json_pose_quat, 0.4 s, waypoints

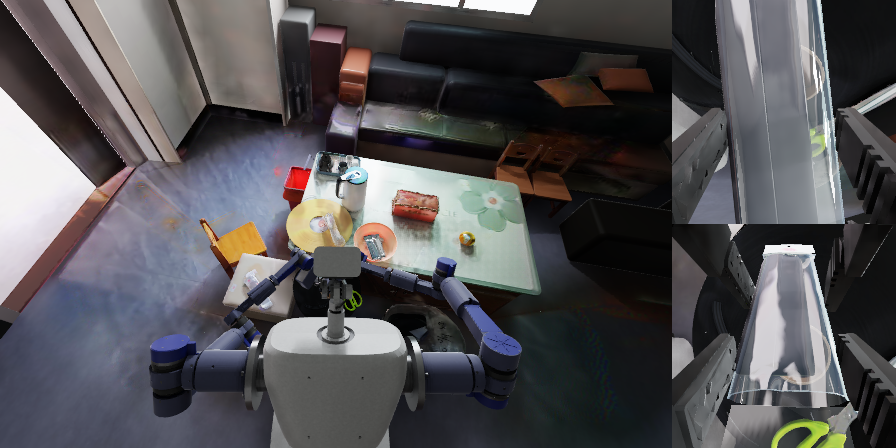R 478 38 129, 22 38 -90, 89 -45 3, 42. L 498 73 97, 0 -31 -95, 86 -49 16, 44. Camera -116 18 1504, 56 -2 -83, 0 -100 3
{"right": {"position": [0.478, 0.038, 0.129], "rotation": [0.105, -0.826, -0.516, -0.202], "gripper": 0.042}, "left": {"position": [0.498, 0.073, 0.097], "rotation": [0.137, 0.860, 0.484, -0.079], "gripper": 0.044}}

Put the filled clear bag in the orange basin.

{"right": {"position": [0.479, 0.038, 0.130], "rotation": [0.105, -0.827, -0.515, -0.201], "gripper": 0.034}, "left": {"rotation": [0.137, 0.861, 0.484, -0.079], "gripper": 0.056}}
